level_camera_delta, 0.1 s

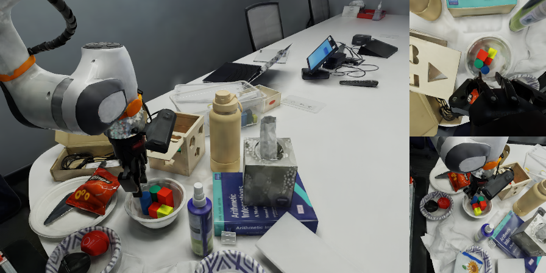R -176 462 520, 2 100 4, -7 4 -100, 45. Camera 558, -2 53 85, 100 4 0

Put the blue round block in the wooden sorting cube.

R500515508501491500501
